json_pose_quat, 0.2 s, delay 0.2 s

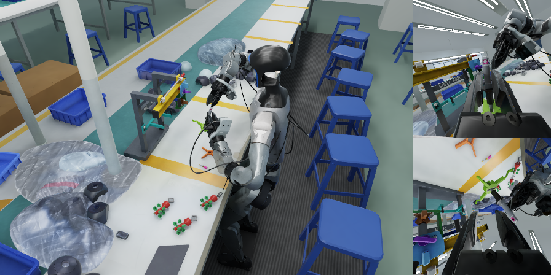R 236 -17 249, 32 66 -69, -70 65 30, 29. L 215 54 247, 47 -78 41, -73 -61 -32, 12. Camera -34 966 893, 22 -75 -63, -96 -28 0
{"right": {"position": [0.236, -0.017, 0.249], "rotation": [0.284, -0.312, 0.863, 0.277], "gripper": 0.029}, "left": {"position": [0.215, 0.054, 0.247], "rotation": [0.275, 0.419, -0.346, 0.793], "gripper": 0.012}}

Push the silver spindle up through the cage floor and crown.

{"right": {"position": [0.227, -0.008, 0.260], "rotation": [0.468, -0.461, 0.713, 0.246], "gripper": 0.030}, "left": {"position": [0.233, 0.063, 0.263], "rotation": [0.289, 0.473, -0.213, 0.805], "gripper": 0.000}}
